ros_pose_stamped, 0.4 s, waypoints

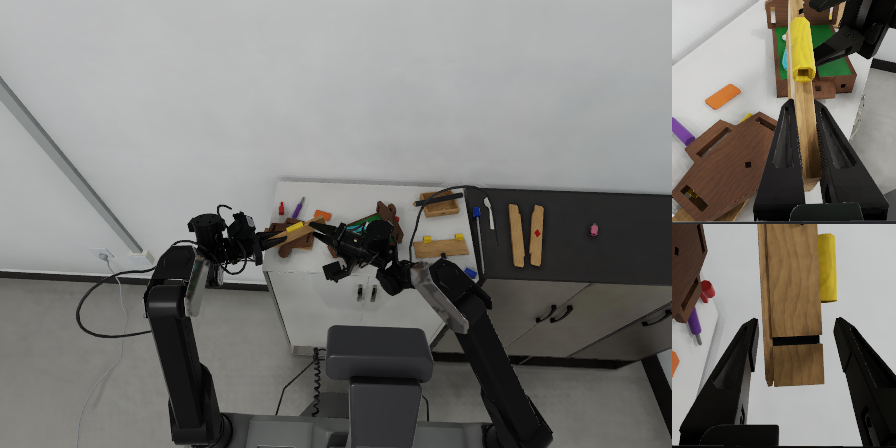R 435 118 131, 43 90 -5, -9 10 99, 49. L 419 201 123, 41 -90 -16, -91 -41 -3, 10. Camera -84 50 927, 56 2 -83, 3 -100 0
right_pose: {position: {x: 0.4348, y: 0.1176, z: 0.1309}, orientation: {x: 0.113, y: 0.716, z: 0.661, w: 0.193}}
right_gripper: {position: 0.0493}
left_pose: {position: {x: 0.4190, y: 0.2013, z: 0.1230}, orientation: {x: 0.634, y: -0.420, z: 0.553, w: 0.341}}
left_gripper: {position: 0.0099}

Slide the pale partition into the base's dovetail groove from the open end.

right_pose: {position: {x: 0.4246, y: 0.0791, z: 0.1407}, orientation: {x: 0.158, y: 0.704, z: 0.670, w: 0.172}}
right_gripper: {position: 0.0497}
left_gripper: {position: 0.0000}
